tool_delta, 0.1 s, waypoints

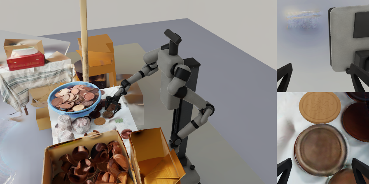R -227 1231 1528, -43 71 -56, -80 -1 60, 89. L 233 1423 1148, -9 100 -2, -24 0 97, 89. Base. Camera 1256, 0 56 83, 100 0 0

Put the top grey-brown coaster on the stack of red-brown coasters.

R500501506501499501501 L500500500500500500500 B500500500
